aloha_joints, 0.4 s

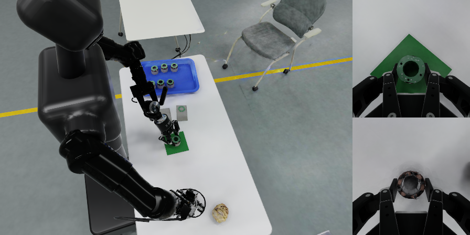R joints 49 -33 -28 57 -98 -2 9, 310 -302 27, 28 25 -93, 67 -74 0, 51. L joints -47 -2 18 -63 -82 10 -22, 310 8 29, 36 -41 -84, -75 -66 0, 47. Camera 169 -536 1146, 14 52 -84, 97 -25 0
[-0.814, -0.030, 0.307, -1.096, -1.439, 0.171, -0.388, 0.54, 0.847, -0.578, -0.482, 0.999, -1.710, -0.041, 0.161, 0.59]

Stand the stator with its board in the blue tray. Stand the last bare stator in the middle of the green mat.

[-0.805, -0.027, 0.293, -1.092, -1.421, 0.174, -0.379, 0.48, 0.845, -0.576, -0.480, 0.996, -1.706, -0.040, 0.164, 0.44]
